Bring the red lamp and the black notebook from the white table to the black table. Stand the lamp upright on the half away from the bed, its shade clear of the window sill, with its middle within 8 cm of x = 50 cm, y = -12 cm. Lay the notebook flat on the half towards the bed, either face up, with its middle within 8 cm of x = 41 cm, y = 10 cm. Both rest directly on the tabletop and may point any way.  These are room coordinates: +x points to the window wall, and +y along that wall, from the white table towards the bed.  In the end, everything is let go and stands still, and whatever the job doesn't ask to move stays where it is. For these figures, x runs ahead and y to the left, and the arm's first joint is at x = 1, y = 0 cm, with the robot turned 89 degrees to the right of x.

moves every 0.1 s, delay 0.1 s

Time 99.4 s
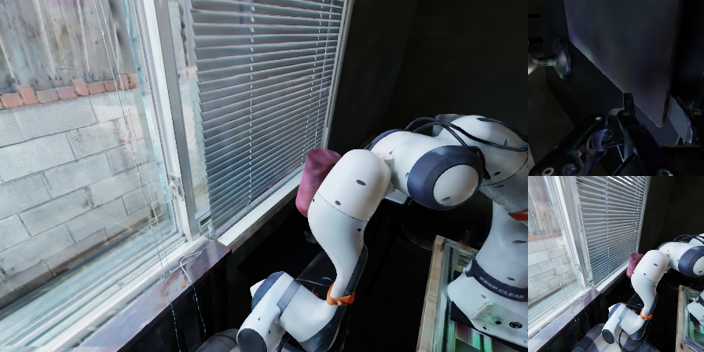C532 R531693378536557574475582449034e573557353

R485486472
R488470479502501498540
R491456486501501498540
R494445491501501497540
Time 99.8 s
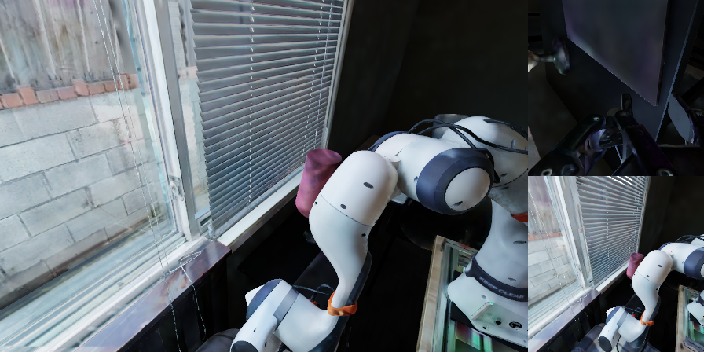C532 R527688371535557574474582449041e574555349

R497438494500500497539
R501435495500500497531
R504435494500499497522
R506454495500499496513
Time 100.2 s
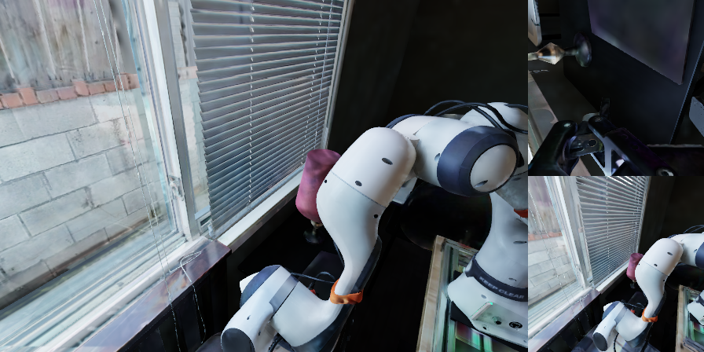C532 R524672369535557574473582450076e577546349

R506472497499499496505
R507489498499500496500
R506498499500500496500e501499496
R505500499500500496500e499502496
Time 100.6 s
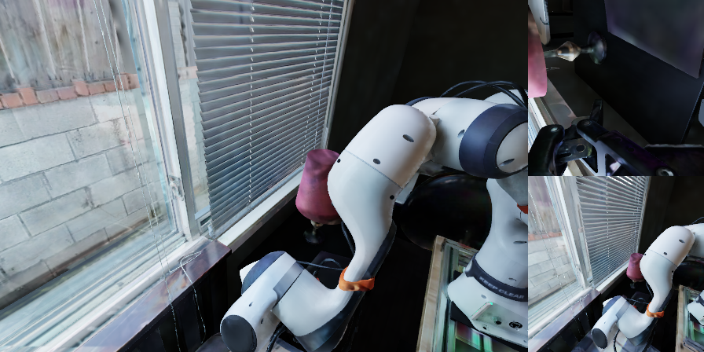C532 R525662369535557574473582450085e581539348

R503500499500500496500
hold
hold
R498499500
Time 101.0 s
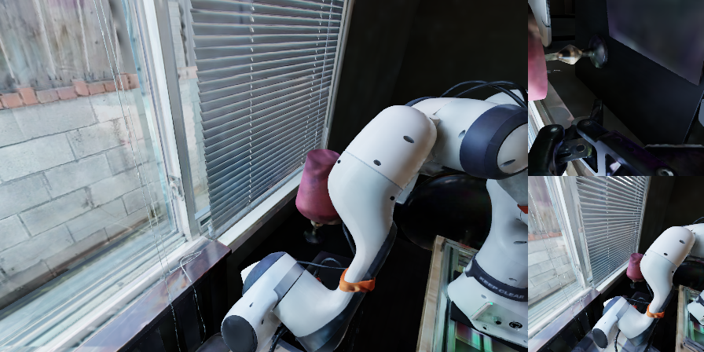C532 R526663369537556574475583450085e581539348

R497499500
R496500500
R496500499
R497501499
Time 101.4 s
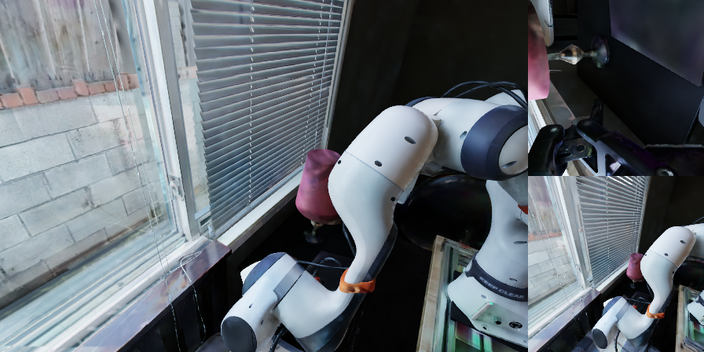C532 R526662369537556575476583450085e581539348

R498502499
R499503500
R500503500
R500503500
